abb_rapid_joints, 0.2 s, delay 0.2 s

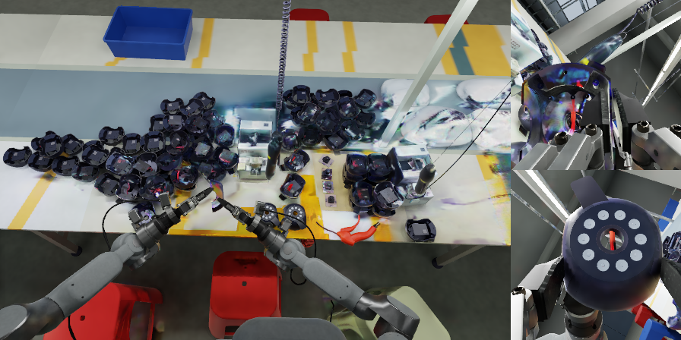R joints -35 66 -32 85 108 1 -34, 495 169 186, 44 82 36, 44 15 -89, 75. L joints 2 -12 65 -100 -134 2 50, 505 191 235, 59 -80 14, -42 -15 89, 7. Camera 64 43 1148, 49 1 -87, 3 -100 0
T_ROB_R: MoveAbsJ [-34.8,66.3,-32.1,84.9,108.0,1.1,-33.6], vmax, fine, tool0;
T_ROB_R: g_MoveTo 75.4;
T_ROB_L: MoveAbsJ [2.1,-11.6,65.3,-100.0,-133.5,2.4,50.0], vmax, fine, tool0;
T_ROB_L: g_MoveTo 6.5;

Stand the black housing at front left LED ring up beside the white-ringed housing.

T_ROB_R: MoveAbsJ [-34.1,63.7,-31.6,86.1,108.1,-0.1,-31.8], vmax, fine, tool0;
T_ROB_R: g_MoveTo 62.4;
T_ROB_L: MoveAbsJ [2.5,-8.0,65.9,-100.6,-132.5,4.0,50.6], vmax, fine, tool0;
T_ROB_L: g_MoveTo 17.6;
